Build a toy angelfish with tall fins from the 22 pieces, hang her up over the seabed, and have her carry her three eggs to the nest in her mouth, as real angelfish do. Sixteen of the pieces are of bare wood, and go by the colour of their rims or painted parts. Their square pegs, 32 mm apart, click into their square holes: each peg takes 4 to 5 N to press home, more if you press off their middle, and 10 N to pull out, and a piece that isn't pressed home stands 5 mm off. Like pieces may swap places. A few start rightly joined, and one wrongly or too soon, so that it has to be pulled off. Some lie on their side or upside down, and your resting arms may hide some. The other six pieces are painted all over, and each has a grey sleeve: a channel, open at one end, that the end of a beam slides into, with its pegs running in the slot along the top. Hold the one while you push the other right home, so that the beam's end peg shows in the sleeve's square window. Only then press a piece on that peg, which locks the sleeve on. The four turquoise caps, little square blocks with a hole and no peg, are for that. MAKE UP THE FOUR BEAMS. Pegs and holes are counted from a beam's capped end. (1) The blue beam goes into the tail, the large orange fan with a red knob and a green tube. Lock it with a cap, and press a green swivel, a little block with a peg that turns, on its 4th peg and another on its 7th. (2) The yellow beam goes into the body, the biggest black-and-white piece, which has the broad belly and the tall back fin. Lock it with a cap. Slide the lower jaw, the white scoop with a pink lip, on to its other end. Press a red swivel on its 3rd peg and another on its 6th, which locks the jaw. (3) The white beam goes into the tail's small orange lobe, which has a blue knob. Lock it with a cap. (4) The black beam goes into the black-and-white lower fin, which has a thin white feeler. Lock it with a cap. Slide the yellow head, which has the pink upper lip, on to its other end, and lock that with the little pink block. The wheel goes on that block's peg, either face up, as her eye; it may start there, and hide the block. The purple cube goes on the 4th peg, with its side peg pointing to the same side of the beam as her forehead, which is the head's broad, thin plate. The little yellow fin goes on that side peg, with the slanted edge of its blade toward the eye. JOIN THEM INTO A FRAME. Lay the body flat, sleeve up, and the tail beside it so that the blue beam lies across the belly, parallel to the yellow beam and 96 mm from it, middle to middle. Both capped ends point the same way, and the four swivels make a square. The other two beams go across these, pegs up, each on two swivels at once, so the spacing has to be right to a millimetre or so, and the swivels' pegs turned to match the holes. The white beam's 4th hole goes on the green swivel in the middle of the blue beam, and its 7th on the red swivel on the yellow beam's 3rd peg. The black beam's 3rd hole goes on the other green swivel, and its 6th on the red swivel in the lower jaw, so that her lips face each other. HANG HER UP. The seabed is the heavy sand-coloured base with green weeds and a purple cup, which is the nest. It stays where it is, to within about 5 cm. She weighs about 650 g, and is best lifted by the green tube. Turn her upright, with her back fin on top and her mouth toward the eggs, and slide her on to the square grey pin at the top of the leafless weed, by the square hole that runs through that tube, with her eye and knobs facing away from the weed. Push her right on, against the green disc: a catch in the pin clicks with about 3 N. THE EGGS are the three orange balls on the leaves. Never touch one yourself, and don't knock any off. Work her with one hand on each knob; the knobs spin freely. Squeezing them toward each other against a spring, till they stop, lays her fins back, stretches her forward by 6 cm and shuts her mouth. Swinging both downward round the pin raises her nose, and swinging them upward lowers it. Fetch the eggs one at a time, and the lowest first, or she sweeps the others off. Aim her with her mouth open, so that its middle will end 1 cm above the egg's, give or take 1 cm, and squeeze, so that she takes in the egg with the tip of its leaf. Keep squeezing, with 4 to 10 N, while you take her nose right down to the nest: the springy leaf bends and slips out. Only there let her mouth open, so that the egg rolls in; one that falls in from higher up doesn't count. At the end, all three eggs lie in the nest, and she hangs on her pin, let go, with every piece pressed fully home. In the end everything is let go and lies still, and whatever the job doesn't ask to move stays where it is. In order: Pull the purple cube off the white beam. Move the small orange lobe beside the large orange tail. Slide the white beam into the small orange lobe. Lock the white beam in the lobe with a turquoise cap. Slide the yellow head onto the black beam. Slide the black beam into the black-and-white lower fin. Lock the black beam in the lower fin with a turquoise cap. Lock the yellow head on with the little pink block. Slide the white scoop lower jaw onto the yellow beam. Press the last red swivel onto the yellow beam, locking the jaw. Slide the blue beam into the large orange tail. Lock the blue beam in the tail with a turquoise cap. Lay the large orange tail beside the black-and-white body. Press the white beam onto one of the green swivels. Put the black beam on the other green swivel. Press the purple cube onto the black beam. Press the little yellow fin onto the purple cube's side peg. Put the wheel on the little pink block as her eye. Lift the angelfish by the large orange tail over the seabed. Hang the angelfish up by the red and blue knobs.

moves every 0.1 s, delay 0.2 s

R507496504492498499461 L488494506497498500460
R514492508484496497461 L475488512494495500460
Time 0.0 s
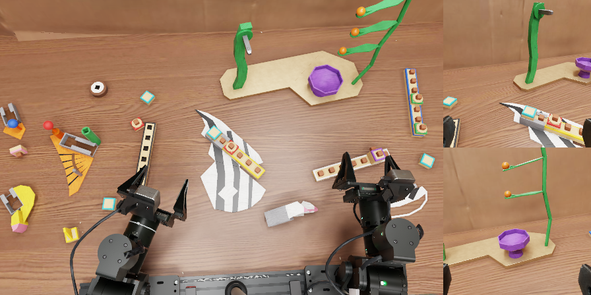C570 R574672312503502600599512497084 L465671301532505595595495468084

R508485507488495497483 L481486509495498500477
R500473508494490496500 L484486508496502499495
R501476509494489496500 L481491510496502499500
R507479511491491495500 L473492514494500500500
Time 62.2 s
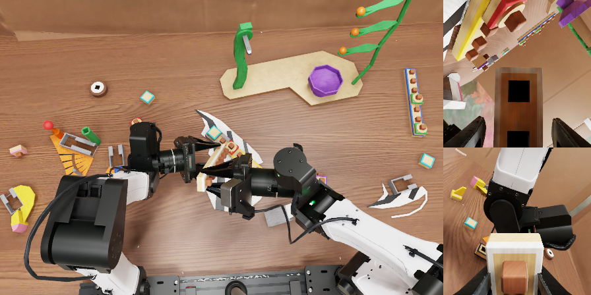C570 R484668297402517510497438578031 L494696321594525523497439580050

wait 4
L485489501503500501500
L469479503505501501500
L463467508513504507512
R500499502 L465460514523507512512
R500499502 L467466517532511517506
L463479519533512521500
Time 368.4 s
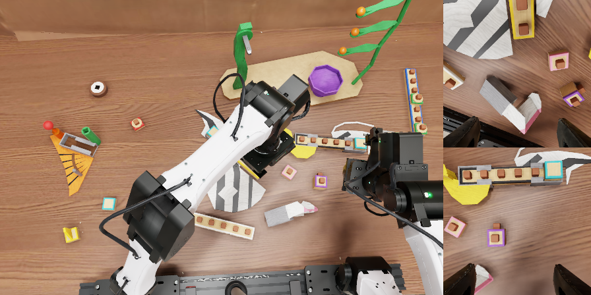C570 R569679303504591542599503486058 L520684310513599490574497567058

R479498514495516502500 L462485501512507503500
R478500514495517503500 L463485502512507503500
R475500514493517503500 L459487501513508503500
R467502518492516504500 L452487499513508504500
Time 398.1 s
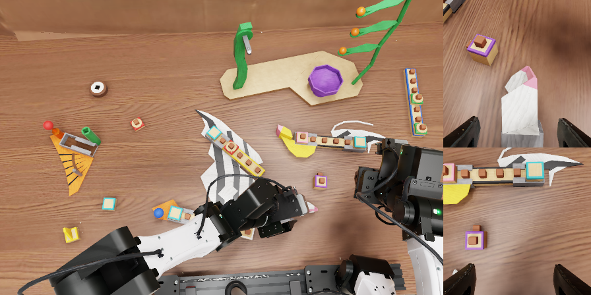C570 R578683301506587550599500489058 L538701286576562521527500404058

L497508496
L497507497
L498506497
L498505497
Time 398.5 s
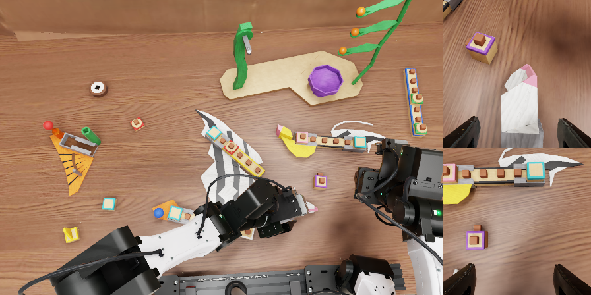C570 R578683301505587550599500489058 L538701286575562521527500404058

L498505497
L499512497
L499518497
L499522496
L499521495499501501500
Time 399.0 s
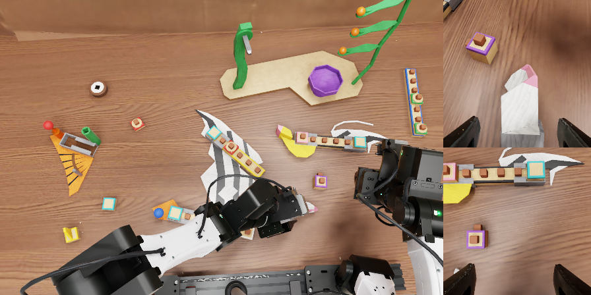C570 R578683301505587550599500489058 L538704286576562521527500404058

L499514496
L499512495
L499511495
L499512496
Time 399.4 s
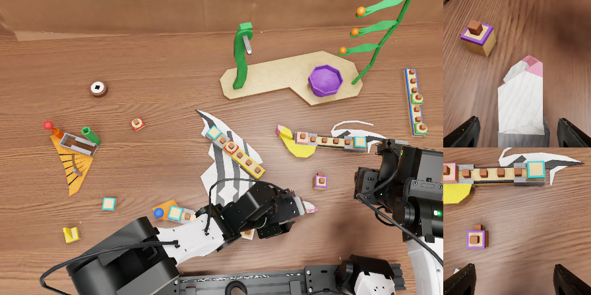C570 R578683301505587550599500489058 L538708286576562521527500404058

L498512496
L499510495
L499510495
L499508496
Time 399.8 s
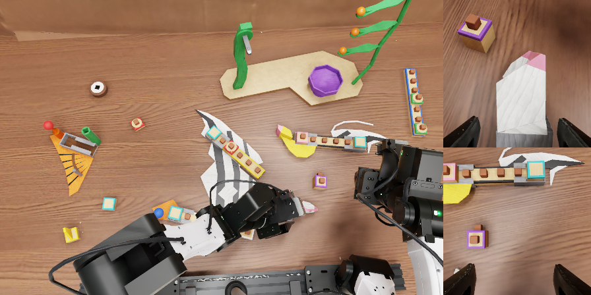C570 R578683301505587550599500489058 L538710286576562521527500404058

L498508495
L499505495
L499505495
L499505496
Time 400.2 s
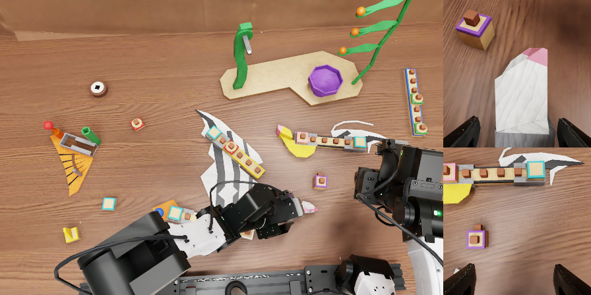C570 R578683301505587550599500489058 L538711286576562521527500404058

L499505496
L499504496
L499504495
L499504495
L499504496
L500503496
L500503496
L500503496
L500503496
L500503496
L500503496
L499503496
L499503497
L499502498
hold
L500501499500500500460
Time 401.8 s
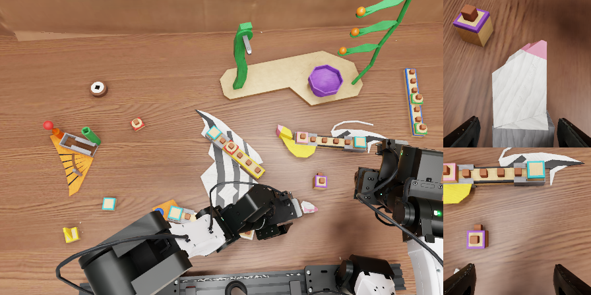C570 R578683301505587550599500489058 L537712286575563520527499404058

L500501499500500500460
L500501499500500500463
L500501499500500500463
L500501499500500500463
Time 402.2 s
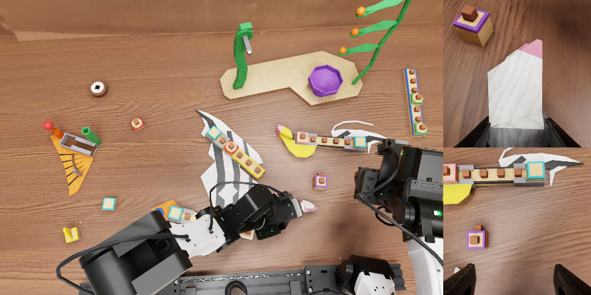C570 R578682301505587550599500489058 L537712286575562520527499404038

hold
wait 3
R500495501503497499526 L502486501500500499490
R500490501506494497526 L505471503499499497490
R499486501509490496512 L508456505499499495490
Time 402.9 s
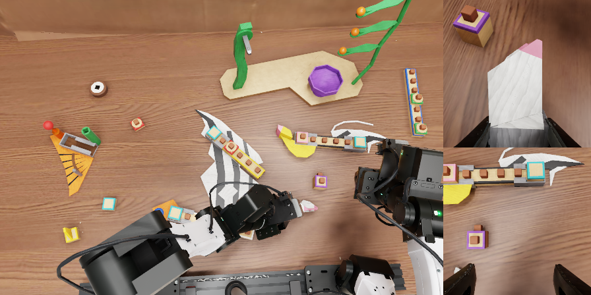C570 R578682301505586551599500489077 L537712286575563520527499404038

R499489502508490496500 L512454508501499492490
R498486503510487494500 L515442509496497486490
R497483504512484493500 L511439507490495484490
R496480503514481491500 L507435505484493483490
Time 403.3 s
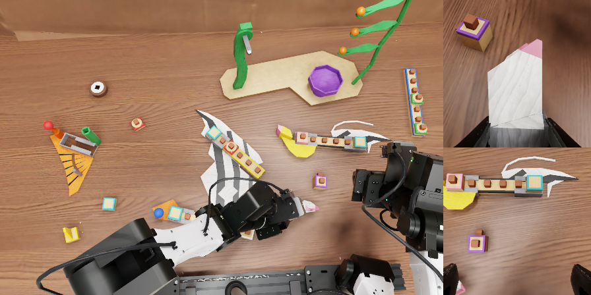C570 R579676301504579561600497496083 L538703285576562518527494404038

R495480504515479491500 L505433506482492481490
R493481504515478491500 L503434504480492481490
R491481504515477491500 L501436503479493482490
R488482505515476490500 L499436502478493482490
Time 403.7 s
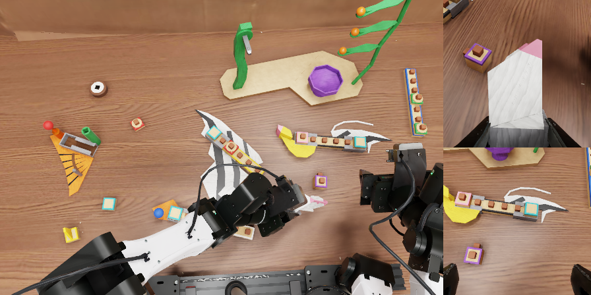C570 R580668301502568574599489507083 L538691286583554515532476408038

R487481505515475490500 L498435502479493482490
R485481506516475490500 L496435502478493482490
R483480507517475490500 L494435503478493482490
R477484507517475491500 L492435505479493482490
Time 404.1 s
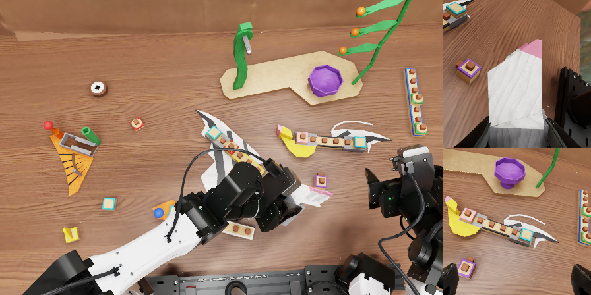C570 R579660302493553584594475524083 L536675287590543511534450421038

R473491507516476491500 L490435506479493482490
R478501505511482495500 L493448504485496486490
R477511502508483496500 L489449505485496486490
R475514501509482496500 L485447507484495486490
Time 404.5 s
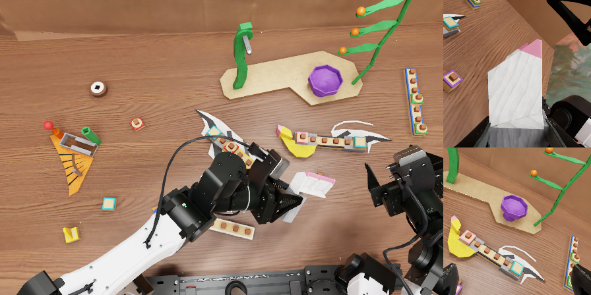C570 R575653304482539590586461534083 L533663289594533511531432433038

R478513501507485497500 L487452507489496487490
R476514500508485497500 L481454509488496486490
R474513500510483496500 L473459513486496485490
R479515498506487498500 L477467510489496488490
